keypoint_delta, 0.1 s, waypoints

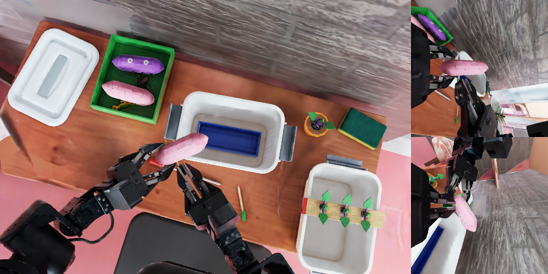R -45 866 74, -53 21 82, 85 12 52, 9. L -93 879 110, 71 41 57, 47 33 -82, 42. Camera 1049, 0 99 17, 100 0 0

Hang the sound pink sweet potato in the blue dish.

R495494510508498505493496495 L501500499480488533519516465
